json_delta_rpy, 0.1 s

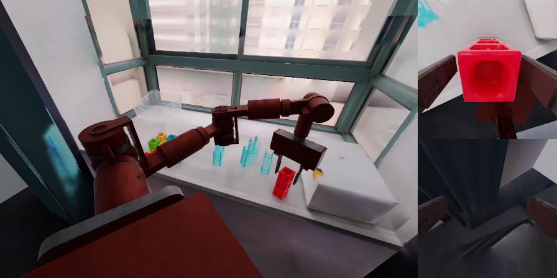R 613 -404 -99, 76 1 -65, 1 -100 0, 94. L 580 292 110, 0 0 -100, 16 -99 0, 69. Base. Head 58 33. Camera 78 45 589, 43 71 -55, 86 -52 0

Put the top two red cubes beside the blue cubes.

{"left": {"position": {"x": -0.3, "y": -0.2, "z": -4.6}}}
